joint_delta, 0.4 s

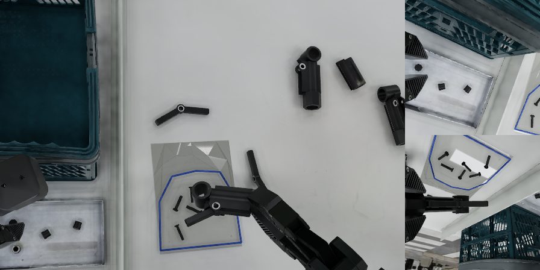R joints 7 -41 41 -113 69 12 14, 397 -77 121, 73 48 -49, 38 32 87, 30. L joints -37 62 -64 -100 23 36 -36, 394 271 57, 14 -35 -93, -93 -36 0, 21. Camera 295 193 846, 26 -25 -93, -6 -97 24

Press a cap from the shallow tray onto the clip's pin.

R499500499501501502498470 L503490498513496496500501
